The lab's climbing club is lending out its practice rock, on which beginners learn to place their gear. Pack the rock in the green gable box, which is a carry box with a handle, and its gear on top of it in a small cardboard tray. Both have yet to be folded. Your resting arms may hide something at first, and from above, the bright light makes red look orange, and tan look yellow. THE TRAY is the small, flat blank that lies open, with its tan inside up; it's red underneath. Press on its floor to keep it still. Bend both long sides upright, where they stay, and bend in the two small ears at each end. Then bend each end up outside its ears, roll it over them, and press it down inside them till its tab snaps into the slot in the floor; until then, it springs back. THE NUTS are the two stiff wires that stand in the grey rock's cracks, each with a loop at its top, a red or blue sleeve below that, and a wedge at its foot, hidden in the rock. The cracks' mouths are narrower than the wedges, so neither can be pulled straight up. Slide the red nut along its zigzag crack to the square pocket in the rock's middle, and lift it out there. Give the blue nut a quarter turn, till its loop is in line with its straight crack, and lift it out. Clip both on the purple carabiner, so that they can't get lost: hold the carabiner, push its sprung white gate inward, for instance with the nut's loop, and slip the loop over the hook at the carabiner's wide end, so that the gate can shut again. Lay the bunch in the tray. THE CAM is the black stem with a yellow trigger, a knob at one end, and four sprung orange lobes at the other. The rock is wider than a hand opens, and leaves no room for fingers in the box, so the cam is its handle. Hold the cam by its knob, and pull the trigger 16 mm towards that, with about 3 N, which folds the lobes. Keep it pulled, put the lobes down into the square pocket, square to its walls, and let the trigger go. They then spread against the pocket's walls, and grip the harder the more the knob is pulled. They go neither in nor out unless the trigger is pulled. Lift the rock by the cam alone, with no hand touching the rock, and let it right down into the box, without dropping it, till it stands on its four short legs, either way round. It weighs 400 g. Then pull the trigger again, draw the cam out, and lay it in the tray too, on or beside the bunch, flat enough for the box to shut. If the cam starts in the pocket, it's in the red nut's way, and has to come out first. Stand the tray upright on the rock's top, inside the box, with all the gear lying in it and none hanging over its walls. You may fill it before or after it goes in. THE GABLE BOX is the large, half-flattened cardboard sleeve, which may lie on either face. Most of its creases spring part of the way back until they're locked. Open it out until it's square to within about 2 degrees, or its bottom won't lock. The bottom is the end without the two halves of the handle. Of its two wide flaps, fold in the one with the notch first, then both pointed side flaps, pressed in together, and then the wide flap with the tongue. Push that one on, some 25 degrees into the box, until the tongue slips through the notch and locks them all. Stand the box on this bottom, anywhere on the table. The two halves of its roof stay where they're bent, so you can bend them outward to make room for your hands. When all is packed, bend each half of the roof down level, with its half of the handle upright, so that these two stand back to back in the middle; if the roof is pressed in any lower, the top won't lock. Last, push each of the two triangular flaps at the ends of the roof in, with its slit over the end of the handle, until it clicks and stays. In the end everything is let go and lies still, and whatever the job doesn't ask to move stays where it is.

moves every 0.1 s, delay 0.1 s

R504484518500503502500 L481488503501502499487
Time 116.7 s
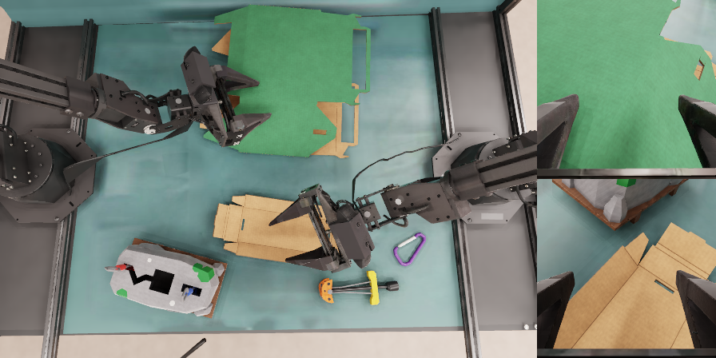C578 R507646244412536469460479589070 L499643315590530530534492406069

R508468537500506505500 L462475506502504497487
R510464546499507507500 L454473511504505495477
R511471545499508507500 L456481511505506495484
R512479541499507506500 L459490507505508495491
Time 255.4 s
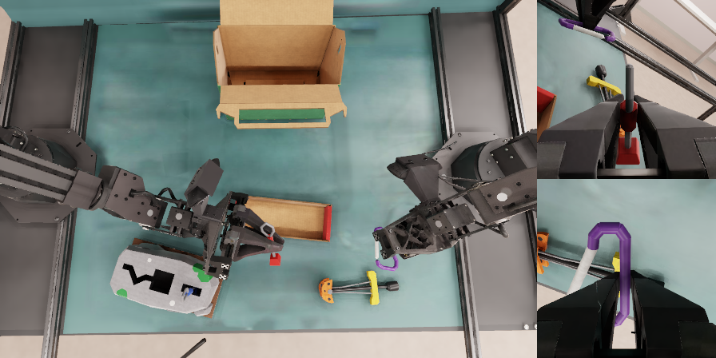C578 R558647242476593474592531524005 L507632244597507476485438423006

R474483508504476520496 L502493499
R474483508506476520496 L502493500
R475483508507477521496 L502493501
R476483508508477521496 L502493502
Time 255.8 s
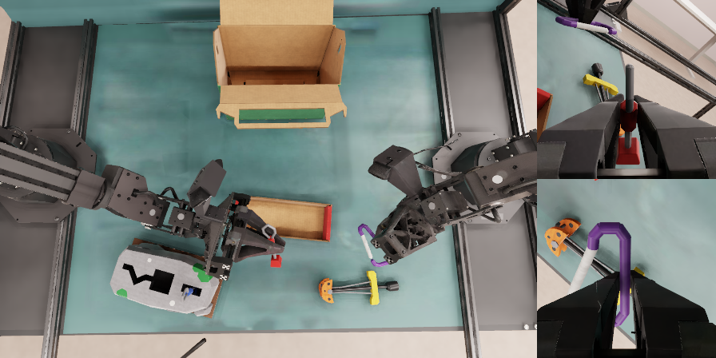C578 R551643245466589470570546555005 L507632243596507474484438423006

R475482508509477521496 L502493502
R475483510511478521496 L502493501
R475483509511479521496 L502493501
R474485510513480521496 L502493502
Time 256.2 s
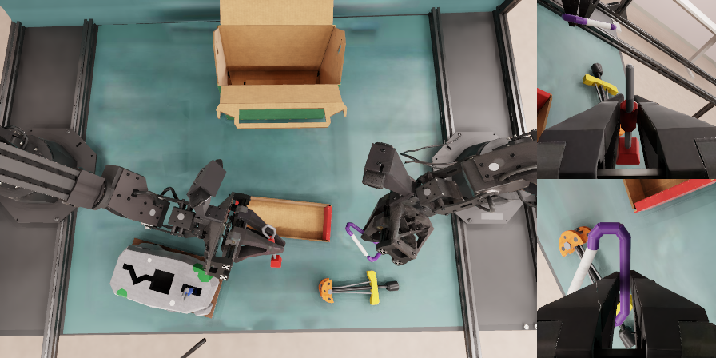C578 R545640248456584469537549579005 L507632243596507474484438423006

R474487511514480520496 L502494501
R472485511515481521496 L502494501
R471483512516483521496 L502494501
R467480514517485523496 L501494501
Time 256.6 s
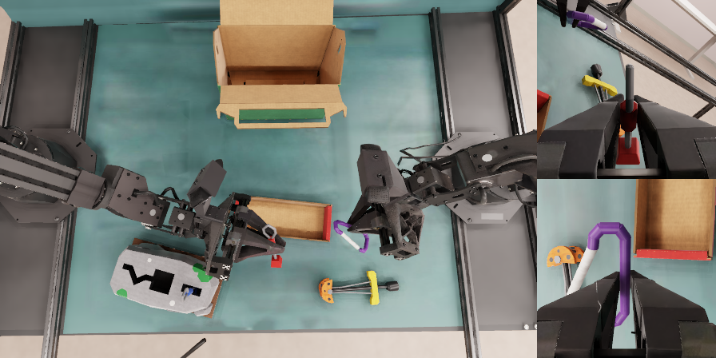C578 R537637251445578470502537593005 L507632243596507474484438424006

R465477515518486523496 L501494501
R457473518518492525496 L501494501
R450469521518496527496 L501495501
R444464520516502529496 L501495501
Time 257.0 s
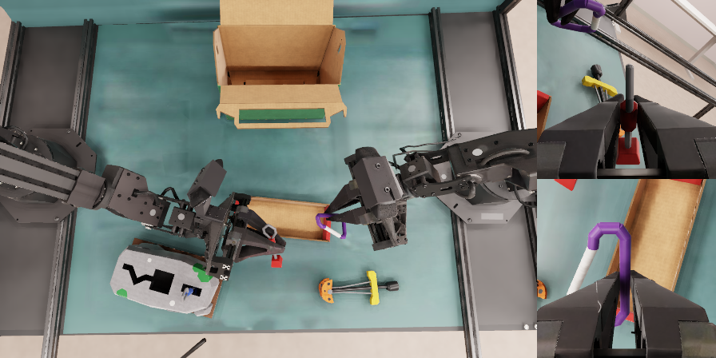C578 R526632256431568476478511597005 L508632243596507474484438424006

R441460520513508531496 L501495501
R448461514516506529496 L501495501
R457463508521502527496 L501495501
R470469501525497521496 L501495501
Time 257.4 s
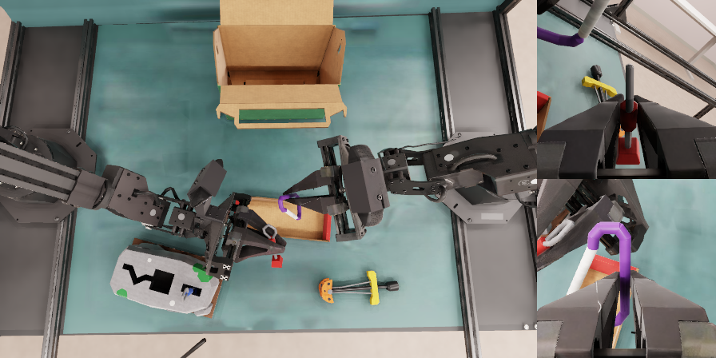C578 R508622263411546492482482597005 L508632243596507474484438424006

R478473498527495517496 L501496501
R486479496529494512496 L501495500
R491482494529494510496 L500495501
R494483493529495509496 L500495501
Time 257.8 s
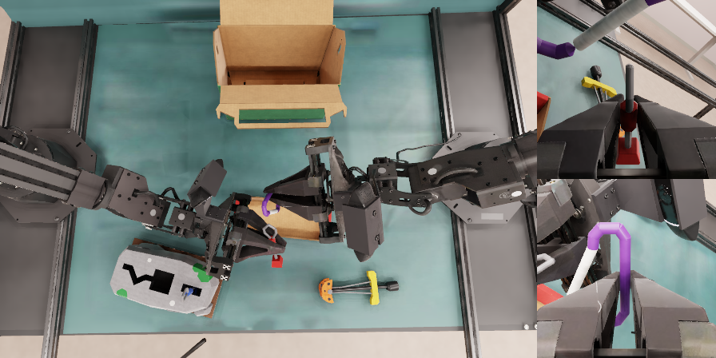C578 R501617263406533499480445581005 L508631243596506474484438424006

R496482493529495509496 L500496501
R497485495517497506496 L500496501
R498487498505499504496 L500496501
R498489500499500503496 L500496501
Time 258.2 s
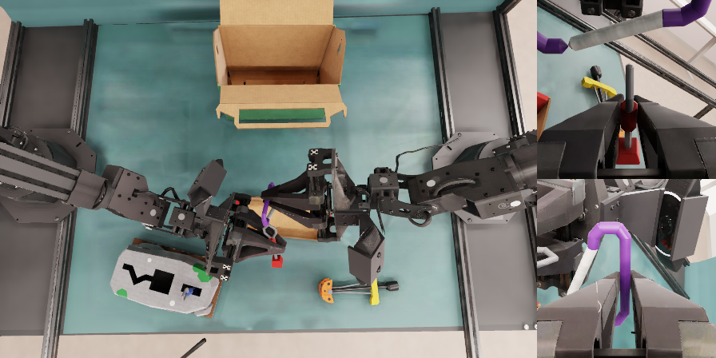C578 R500615261404528501478422559005 L508631243596506474484437424006

R498489500499501503496 L500496501
R499491501499501503496 L500496501
R500494501 L500497501
R500493500 L500497500
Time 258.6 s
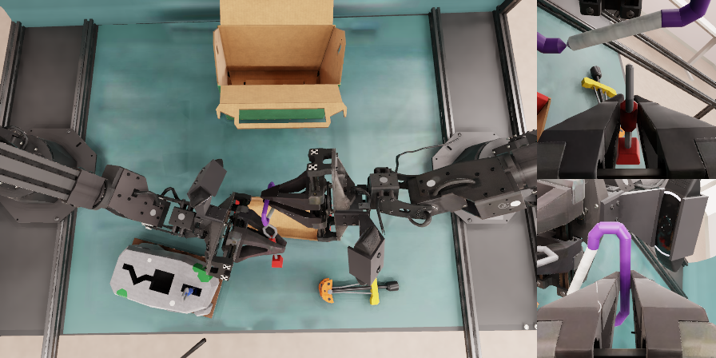C578 R500615261404527501479422558005 L508631243596506474484437424006

R500495500 L500498500
R501495501
R501495500
R501495500
R501495501
R501495500
R501495501
R501495501
R501495501
R501495500
R501495501
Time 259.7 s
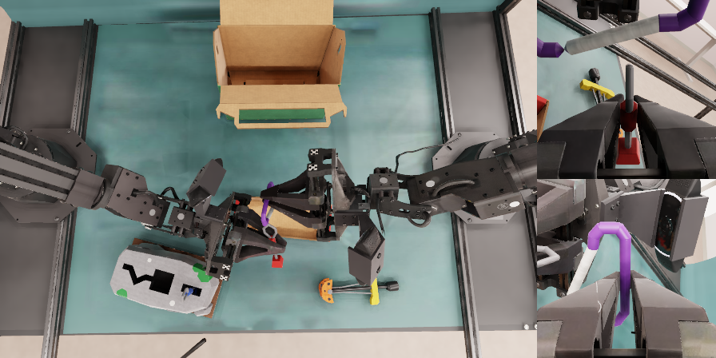C578 R500615261404526502479421558005 L508631243596506474483437424006

R501495500
R501495500
R501495500
R501495500
R501495500
R501495500
R501495500
R501495500
R500495500
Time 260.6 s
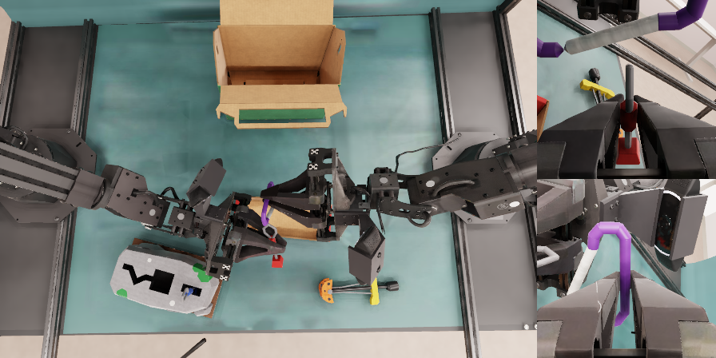C578 R500615261404526502480422559005 L508631243596506474483438424006

R501496499
R500496499
R501497500
R500496500
R500496500 L499507508501500502495
R500496500 L499512515
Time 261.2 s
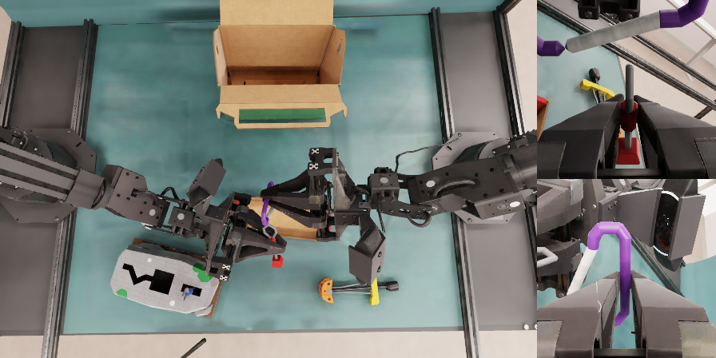C578 R500615261403526502480422559005 L508631244596506474483438424006

R500496500 L498514517500499503495
R500496500 L497506516500499502495
R500496500 L496499512499500501495
R500496500 L496497510
